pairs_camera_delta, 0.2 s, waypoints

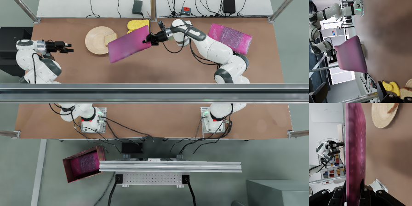R -71 -442 1368, -92 22 33, 38 25 89, 23. L -613 -412 1401, 97 -2 24, -24 14 96, 88. Camera 2358, 0 -25 -97

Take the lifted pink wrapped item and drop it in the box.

R: position x=-41 y=-14 z=-17 rotation rx=+2.0 ry=-12.1 rz=+10.8 grip=-22 | L: position x=+46 y=-59 z=-14 rotation rx=-5.6 ry=+8.7 rz=+1.7
